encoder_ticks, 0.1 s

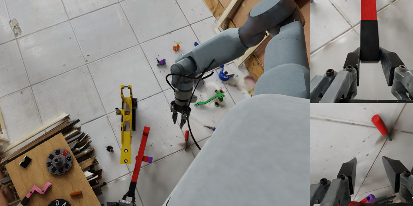R joints -22 29 -67 85 -150 10 46, 203 -235 79, -30 48 -83, -92 9 39, 38. L joints 93 -48 -7 -96 2 -1 28, 189 124 66, 28 -65 -71, -92 -40 0, 26. Camera 124 44 1181, 19 -26 -95, -80 -60 0
1801,2380,1291,3013,342,2156,2573,38,3111,1507,1974,959,2068,2033,2371,26

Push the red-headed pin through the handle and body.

1829,2461,1252,2885,255,2015,2698,39,3111,1507,1974,959,2068,2033,2371,0
